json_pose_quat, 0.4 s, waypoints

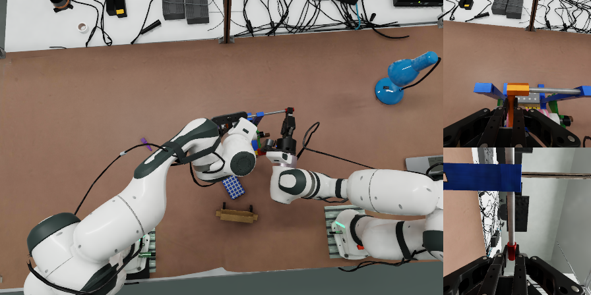R 492 -214 285, 98 -20 1, -1 2 100, 16. L 446 34 271, 49 6 -87, 12 -99 0, 14. Camera 237 72 1203, 14 -1 -99, -7 -100 0
{"right": {"position": [0.492, -0.214, 0.285], "rotation": [0.554, 0.542, 0.450, 0.445], "gripper": 0.016}, "left": {"position": [0.446, 0.034, 0.271], "rotation": [0.016, -0.965, -0.056, -0.257], "gripper": 0.014}}

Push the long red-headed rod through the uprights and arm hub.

{"right": {"position": [0.493, -0.188, 0.284], "rotation": [0.535, 0.537, 0.459, 0.464], "gripper": 0.000}, "left": {"position": [0.446, 0.028, 0.272], "rotation": [0.008, -0.965, -0.054, -0.257], "gripper": 0.000}}
